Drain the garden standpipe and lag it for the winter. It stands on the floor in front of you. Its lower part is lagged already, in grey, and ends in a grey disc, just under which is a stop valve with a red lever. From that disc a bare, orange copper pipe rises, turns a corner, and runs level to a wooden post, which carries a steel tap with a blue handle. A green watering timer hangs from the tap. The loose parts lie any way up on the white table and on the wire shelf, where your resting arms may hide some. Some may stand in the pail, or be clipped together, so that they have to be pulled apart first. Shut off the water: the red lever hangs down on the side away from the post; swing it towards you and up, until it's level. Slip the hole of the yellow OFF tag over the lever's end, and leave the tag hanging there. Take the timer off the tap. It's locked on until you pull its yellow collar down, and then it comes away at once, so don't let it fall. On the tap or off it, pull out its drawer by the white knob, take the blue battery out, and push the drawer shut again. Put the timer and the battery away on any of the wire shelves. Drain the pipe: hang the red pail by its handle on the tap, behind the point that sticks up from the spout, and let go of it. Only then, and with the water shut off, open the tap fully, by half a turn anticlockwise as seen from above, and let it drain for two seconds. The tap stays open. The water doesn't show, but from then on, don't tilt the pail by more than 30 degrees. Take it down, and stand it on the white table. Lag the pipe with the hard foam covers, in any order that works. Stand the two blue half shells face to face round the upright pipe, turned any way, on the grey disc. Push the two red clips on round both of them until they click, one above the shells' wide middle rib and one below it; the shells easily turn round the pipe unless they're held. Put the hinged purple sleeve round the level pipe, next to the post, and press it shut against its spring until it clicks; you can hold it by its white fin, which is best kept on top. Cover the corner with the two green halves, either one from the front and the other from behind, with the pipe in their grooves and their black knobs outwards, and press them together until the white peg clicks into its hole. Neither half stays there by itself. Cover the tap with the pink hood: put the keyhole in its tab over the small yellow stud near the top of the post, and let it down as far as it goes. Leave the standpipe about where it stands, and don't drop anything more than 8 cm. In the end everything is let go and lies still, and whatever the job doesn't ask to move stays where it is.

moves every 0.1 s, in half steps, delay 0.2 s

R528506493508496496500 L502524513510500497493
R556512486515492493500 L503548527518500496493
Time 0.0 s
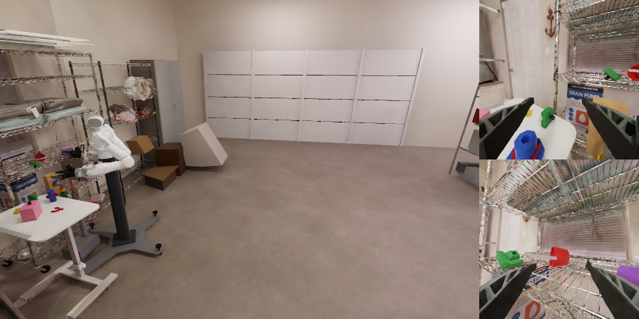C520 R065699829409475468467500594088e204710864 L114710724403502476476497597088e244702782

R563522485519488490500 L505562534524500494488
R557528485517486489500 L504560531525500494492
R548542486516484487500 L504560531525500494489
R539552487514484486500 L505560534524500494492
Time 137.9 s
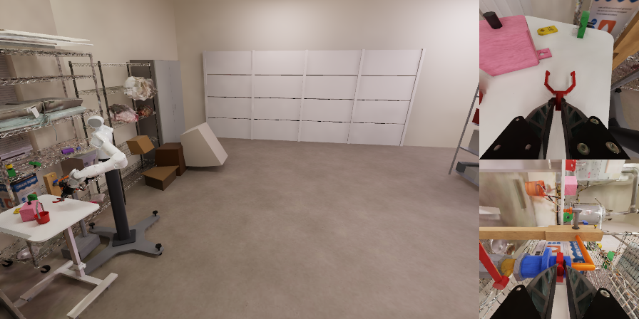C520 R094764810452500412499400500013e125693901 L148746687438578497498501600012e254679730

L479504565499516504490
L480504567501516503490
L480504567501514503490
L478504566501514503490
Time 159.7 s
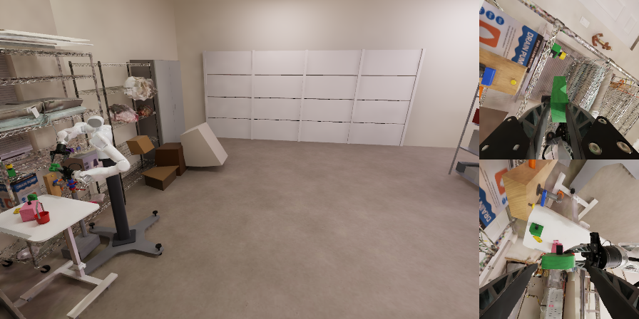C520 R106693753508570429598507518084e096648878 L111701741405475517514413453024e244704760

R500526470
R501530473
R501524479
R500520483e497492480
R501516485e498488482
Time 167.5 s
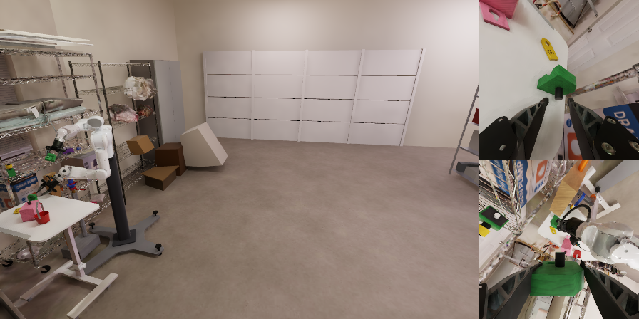C520 R091685759499561421591533525068e100641889 L078750711438550439429431515037e197720755

L480516478
L490510488
L497504497
L500500500500502500463
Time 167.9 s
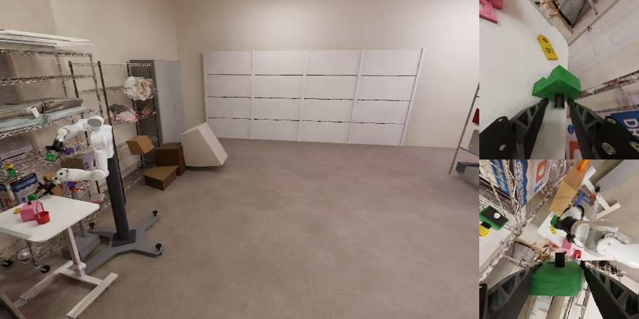C520 R091685759499561421591533525068e100641889 L075752708438550439429431516037e194719753

L500500500500502500463
L500500500500500500477
L500500500500500500485
L500500500500500500485
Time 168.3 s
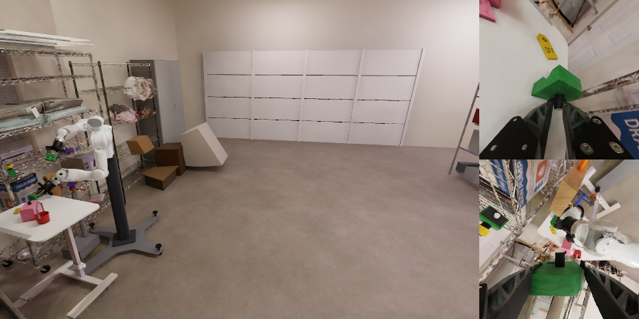C520 R091685759499561421591533525068e100641889 L074753708438550440429431516016e194719753

L500500500500500500485
L500478500
L500456500
L497440497
L497436497
L497460497
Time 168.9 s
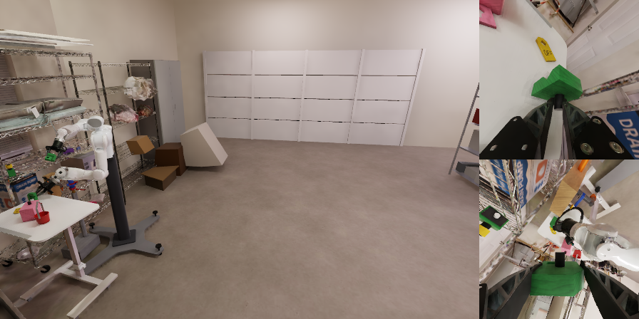C520 R091685759499561421591533525068e100641889 L075747708438551440429432516016e194719753

L496482499
hold
hold
hold
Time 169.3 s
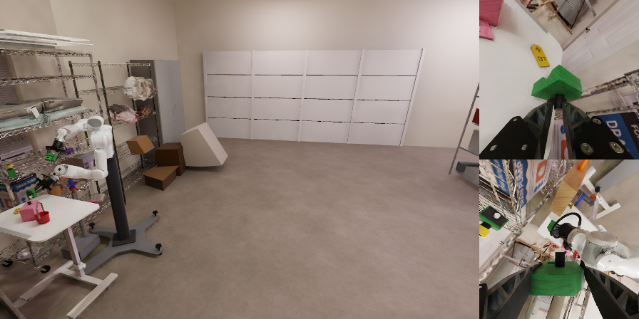C520 R091685759499561421591533525068e100641889 L074742707438550440429431516016e195719751

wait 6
R498518516512494509490 L517484517499514504490
R495536532524488515490 L535468532496528505490
R493542538528486517490 L548464537495530507490
R493540538527484518490 L545462540495530509490
R493540538528484517490 L544466544495530507490
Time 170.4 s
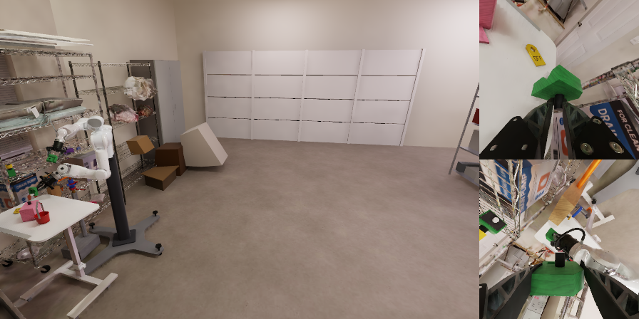C520 R090691764499571430586537536068e100638888 L080736713427546449435430529016e205718749

R492540540528486517490 L544466544495530507490
R491540542528484517490 L543468546495528507490
R493540542528482517490 L542472547496528505490
R489538541526484516490 L540476553496528505490
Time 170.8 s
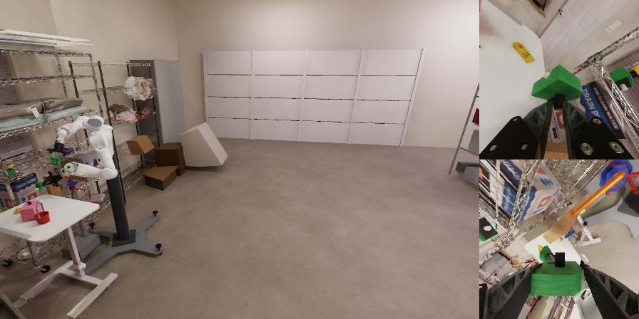C520 R089700773497584446576538553068e101633886 L089729722415540465447428545016e222713744

R491538543526484516490 L538476552496526505490
R489540543528482517490 L536482558498526506490
R491542543529480515490 L534484559500526506490
R489542543527480514490 L532490563501526503490
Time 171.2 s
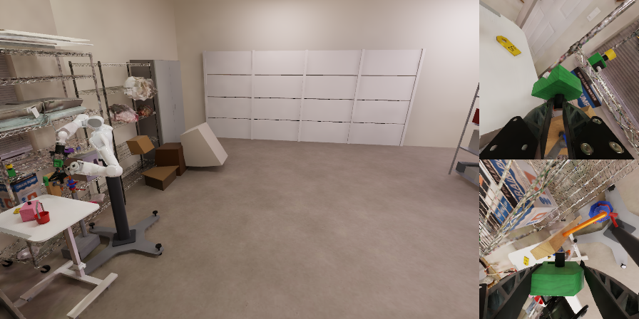C520 R087708782492592463563534569068e101629883 L096724734408536482461427556016e234706740

R486542539526482516490e496494477 L530492564499526502490
R484544537526482516490 L525496565499526502490
R487548536527480514490 L523498566501526503490e522480497
R484548537527478512490 L518500566501526503490e516486497
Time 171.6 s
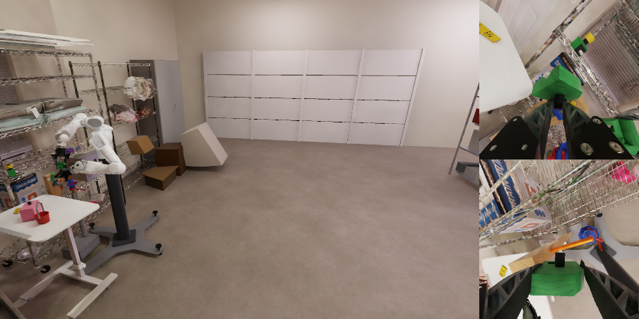C520 R084717790485597479549525583068e100626877 L102722747406534501474427563016e241699738

R483546534525480513490 L516502566501524503490
R483548534525480513490e502472448 L515506569500524500490
R487550536526478511490e506468436 L514508571501526498490
R482548538527478514490 L511510570501526498490
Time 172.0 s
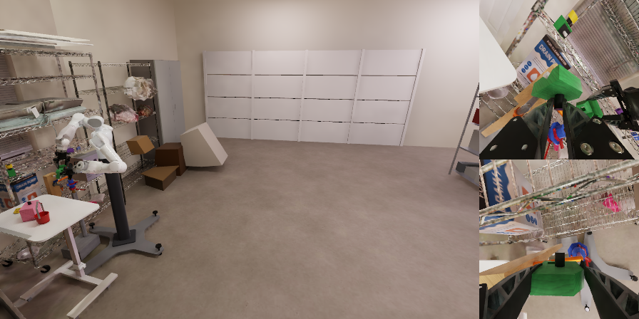C520 R081728797478597495533513593068e099624869 L105722762407532518487426566016e243696736

R484550539525476513490 L509516567499524497490
R494532521515486505490 L508528565498522493490
R500510506e514474462 L507534562499522491490
Re518464462 L505540557497524490490
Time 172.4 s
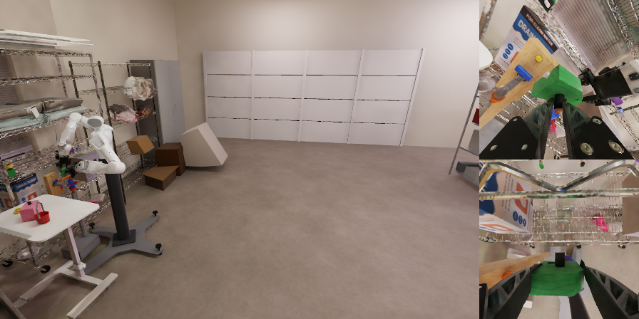C520 R078736804471595505519500598068e099621859 L107724774412534533497427568016e241697733

R494496504 L502546554497524490490
R497498503 L499550549497522490490e463528503
L497554548496522488490
Re513478475 L497532526498512493490
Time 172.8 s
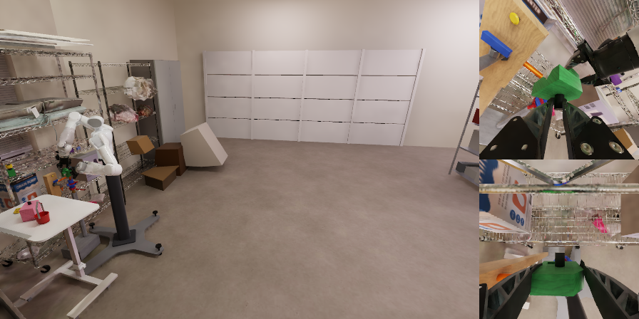C520 R078737804471595506519499598068e102617854 L108734788423541548506429570016e233701731

Re517476472 L494528521499510496490
R495498502 L494536528498512493490
L493536525498512493490
L495520513499506496490
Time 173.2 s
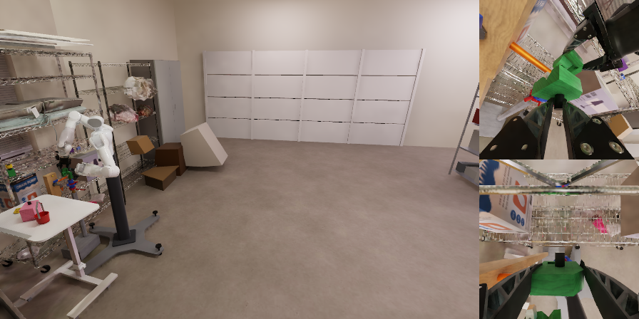C520 R078737804470595506519499598068e103615852 L108741794431546555509430570016e227705731

L496518511499506497490
Re511484481 L496520516499506497490
Re511484481 L495518513499506496490
L496514511501506496490
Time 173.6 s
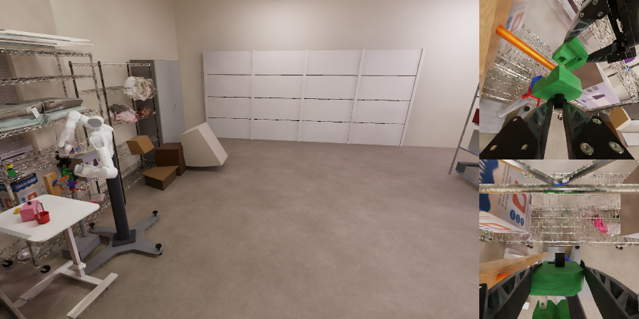C520 R078737804471595506519499598068e103615851 L107745797435548558511430571016e223707732

L497512509
L498514512501504496490
L496514511
L497512509501504498490
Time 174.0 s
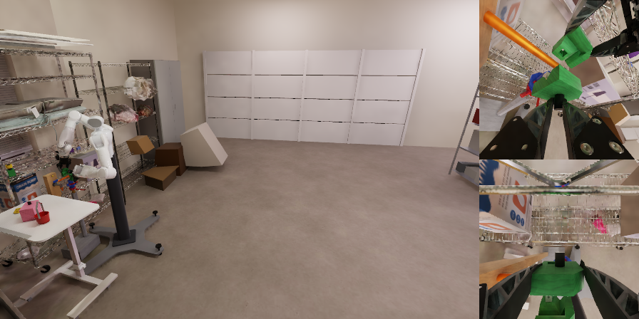C520 R078737804471595506519499598068e104613850 L106748799438550561513430571016e220708732

L499508508
L499502504
hold
hold
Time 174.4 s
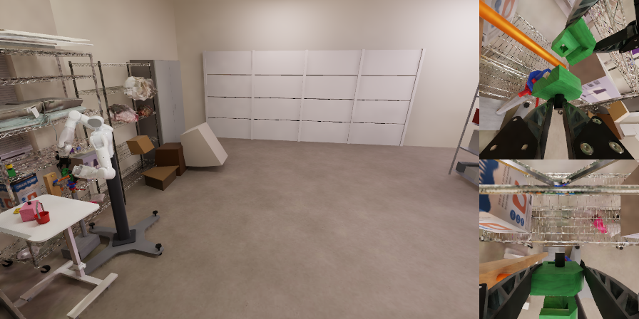C520 R078737804471595506519499598068e104614849 L106749800439550562514430570016e218709732

hold
R502522501499500497490 L492506504
R502540501 L488508504
R502534505 L490504503
R501526503499500497490 L493504502
R502528501499502496490 L491504501
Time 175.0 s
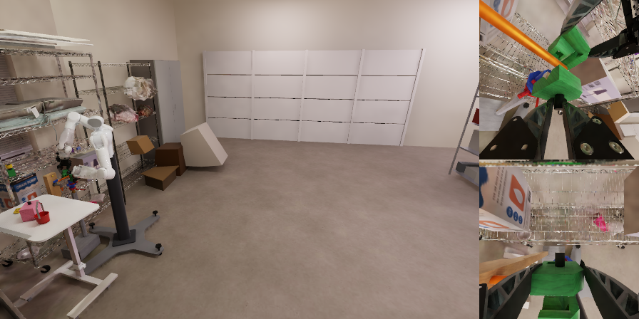C520 R078742804472596506519500598068e102617848 L104750800440550562513430570016e217710733

R503528503e497514486 L492504504
R502522501499500497490e499508485 L492502504
R501516503 L495502502
R506512502
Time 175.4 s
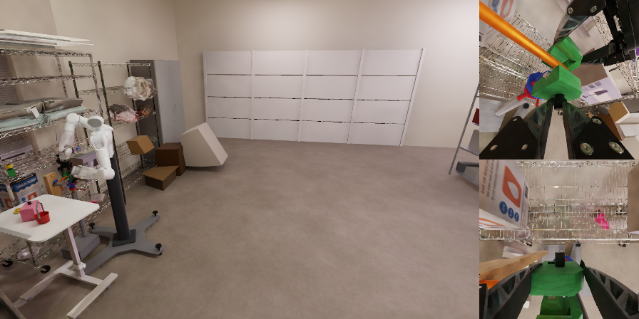C520 R078746804474596505519500598068e101619846 L103751801440550562513430570016e216711733

R511508498
R513508498
R516510497
R513508498
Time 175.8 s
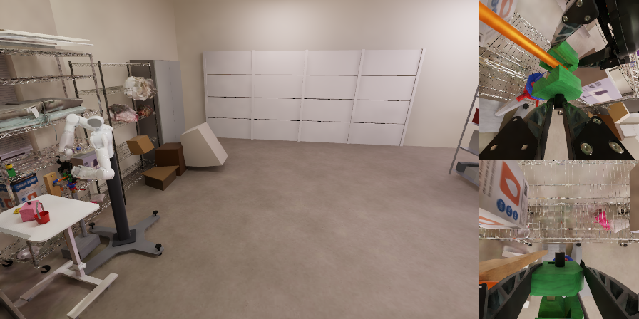C520 R079748804474596505519500598068e101620845 L102751801440550562513430570016e215711734

R509504499
R506502500
R506502500
R504502499
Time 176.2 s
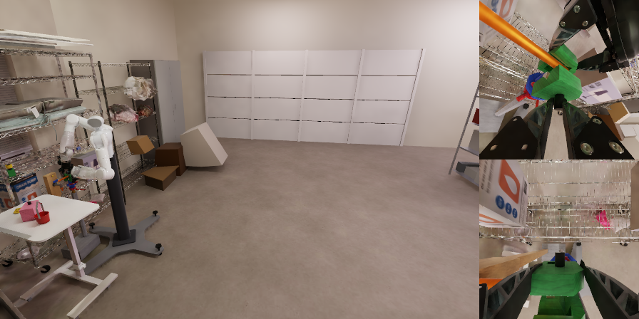C520 R080749804474596505519500598068e101621845 L102751801440550562513430570016e215711734

hold
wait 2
R504502501 L493500502
R506502500498500499490 L486498503
R506500500 L482500502
